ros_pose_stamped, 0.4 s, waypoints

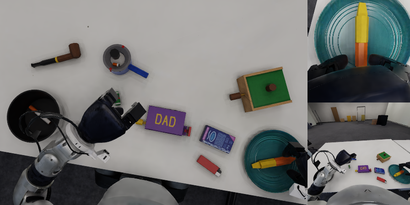R 222 -368 39, -10 19 -98, 92 40 -1, 34, tips -20 59 120, -21 108 119, -53 46 56. L 266 88 166, 51 -27 -82, 37 -79 49, 36, tips 9 62 124, 14 113 123, 51 52 62. Camera 234 20 751, 10 2 -99, 22 -98 0
right_pose: {position: {x: 0.2224, y: -0.3679, z: 0.0389}, orientation: {x: -0.547, y: -0.830, z: -0.054, w: 0.093}}
right_gripper: {position: 0.0344}
right_thumb: {thumb_x: -0.0202, thumb_y: 0.0587, thumb_z: 0.1197}
right_index: {index_x: -0.0209, index_y: 0.1077, index_z: 0.1195}
right_middle: {middle_x: -0.0527, middle_y: 0.0464, middle_z: 0.0557}
left_pose: {position: {x: 0.2661, y: 0.0876, z: 0.1658}, orientation: {x: 0.919, y: 0.249, z: 0.221, w: 0.209}}
left_gripper: {position: 0.0357}
left_thumb: {thumb_x: 0.0089, thumb_y: 0.0617, thumb_z: 0.1242}
left_index: {index_x: 0.0142, index_y: 0.1125, index_z: 0.1227}
left_middle: {middle_x: 0.0507, middle_y: 0.0519, middle_z: 0.0617}

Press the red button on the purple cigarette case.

right_pose: {position: {x: 0.2205, y: -0.3212, z: 0.0786}, orientation: {x: -0.484, y: -0.869, z: -0.095, w: 0.047}}
right_gripper: {position: 0.0422}
right_index: {index_x: -0.0209, index_y: 0.1075, index_z: 0.1194}
left_pose: {position: {x: 0.2597, y: 0.0837, z: 0.1644}, orientation: {x: 0.908, y: 0.343, z: 0.132, w: 0.203}}
left_gripper: {position: 0.0339}
left_thumb: {thumb_x: 0.0087, thumb_y: 0.0624, thumb_z: 0.1241}
left_index: {index_x: 0.0140, index_y: 0.1117, index_z: 0.1226}
